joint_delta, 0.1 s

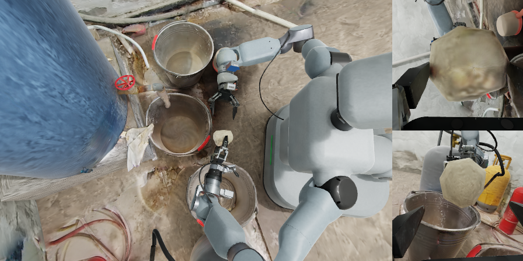R joints -63 42 13 98 42 27 -73, 325 -72 469, -2 100 3, 95 1 33, 101. L joints 130 43 -49 -106 49 -15 -58, 319 26 477, -14 -97 -18, 24 15 -96, 83. Camera 408 255 1516, 3 -24 -97, -99 -11 0

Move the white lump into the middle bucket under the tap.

R528495478499499510500501 L500500500500500500500460
